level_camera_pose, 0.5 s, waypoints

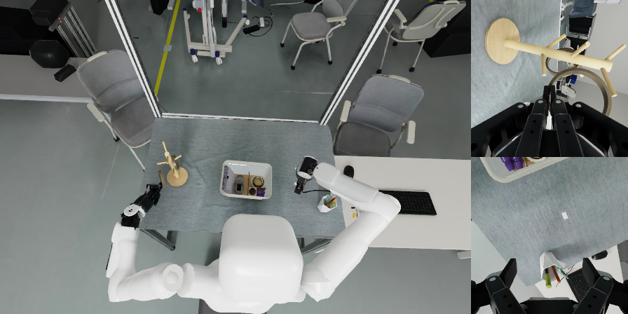R 331 1009 430, 18 97 13, 42 -20 88, 88. L -334 1087 435, 35 41 84, 2 -90 43, 5. Camera 1291, 2 88 48, 100 -2 0
R583752358518597513542480588088 L416772359535541584502410543005

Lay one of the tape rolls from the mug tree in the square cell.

R583752358518597513542480588089 L436772356542542580528410533000
